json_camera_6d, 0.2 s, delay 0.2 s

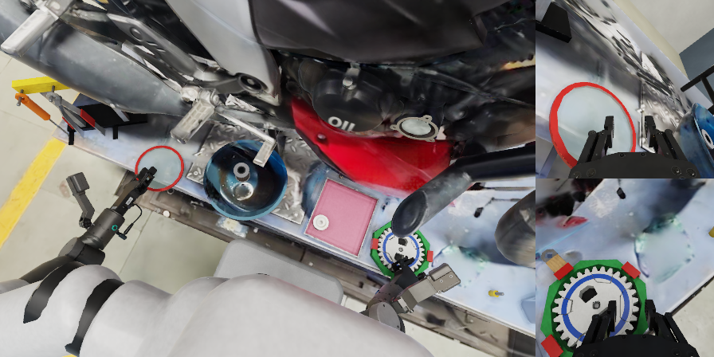R 367 223 809, 65 -20 74, 54 81 -25, 34. L -325 -19 888, 42 -77 49, 73 -4 -68, 36. Camera 904, 0 -30 -95
{"right": {"position": [0.367, 0.223, 0.809], "rotation": [0.542, -0.557, -0.629, 0.537, 0.805, -0.250], "gripper": 0.034}, "left": {"position": [-0.325, -0.019, 0.888], "rotation": [-0.544, -0.639, -0.544, 0.729, -0.038, -0.684], "gripper": 0.036}}

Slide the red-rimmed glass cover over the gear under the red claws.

{"right": {"position": [0.366, 0.223, 0.809], "rotation": [0.542, -0.557, -0.630, 0.537, 0.806, -0.250], "gripper": 0.034}, "left": {"position": [-0.346, 0.030, 0.886], "rotation": [-0.833, -0.473, -0.287, 0.413, -0.186, -0.892], "gripper": 0.029}}
